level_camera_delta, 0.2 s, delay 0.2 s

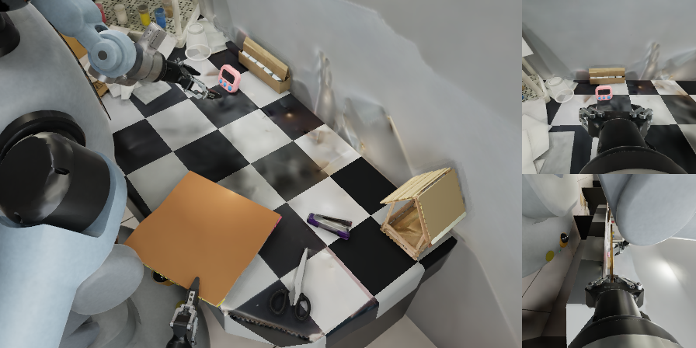R -118 902 454, 15 0 99, 0 -100 0, 7. L -119 860 978, 62 66 42, 57 -2 -82, 102. Camera 930, 1 78 63, 100 -1 0

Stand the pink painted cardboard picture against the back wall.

R500500500500500500493 L502497520502490500501
